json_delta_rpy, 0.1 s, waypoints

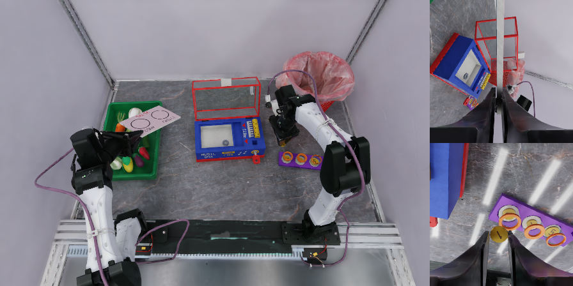R 326 -225 107, 19 5 -98, 37 -93 2, 21. L 263 279 268, 88 -22 -42, 40 -11 91, 6. Camera -159 7 949, 49 3 -87, 1 -100 -3

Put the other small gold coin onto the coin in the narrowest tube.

{"right": {"position": {"x": -15.0, "y": -40.4, "z": -2.9}, "rotation": {"roll": 0.4, "pitch": 0.4, "yaw": 7.6}, "grip": 0.17}, "left": {"position": {"x": 0.6, "y": -0.7, "z": -0.3}, "rotation": {"roll": -0.2, "pitch": 0.2, "yaw": -0.3}, "grip": 0.00}}
